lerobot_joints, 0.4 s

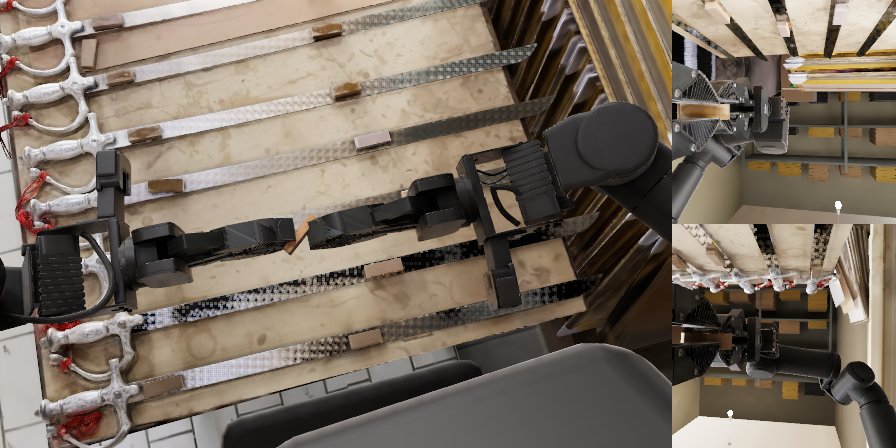R joints -18 -41 38 -90 69 -59 -24, 306 19 152, -2 100 -1, 0 1 100, 15. L joints -15 43 -24 -89 104 74 -30, 315 54 152, -1 -100 0, 0 0 100, 15. Camera 151 32 802, 24 -5 -97, -21 -98 0
{"right_j1.pos": -18.2, "right_j2.pos": -41.1, "right_j3.pos": 37.7, "right_j4.pos": -90.1, "right_j5.pos": 69.3, "right_j6.pos": -59.3, "right_j7.pos": -23.9, "right_grip.pos": 14, "left_j1.pos": -14.5, "left_j2.pos": 42.6, "left_j3.pos": -24.2, "left_j4.pos": -88.8, "left_j5.pos": 104.0, "left_j6.pos": 73.9, "left_j7.pos": -29.7, "left_grip.pos": 14}

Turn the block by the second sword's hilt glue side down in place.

{"right_j1.pos": -18.2, "right_j2.pos": -41.1, "right_j3.pos": 37.7, "right_j4.pos": -90.1, "right_j5.pos": 69.3, "right_j6.pos": -59.3, "right_j7.pos": -23.9, "right_grip.pos": 5, "left_j1.pos": -14.5, "left_j2.pos": 42.6, "left_j3.pos": -24.2, "left_j4.pos": -88.8, "left_j5.pos": 103.9, "left_j6.pos": 73.9, "left_j7.pos": -29.7, "left_grip.pos": 37}
